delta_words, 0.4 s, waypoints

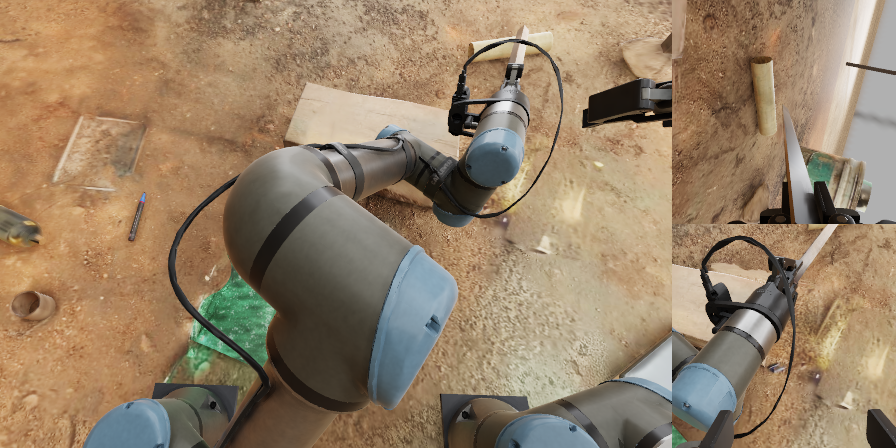R 331 334 285, 0 88 48, 100 0 0, 88. L 344 547 559, 39 35 86, -8 -91 41, 16. Camera 834, -2 91 42, 100 2 0

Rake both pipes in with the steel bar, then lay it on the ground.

L right 25 down 35 away 60 ccw 4 tipleft 1 close 16
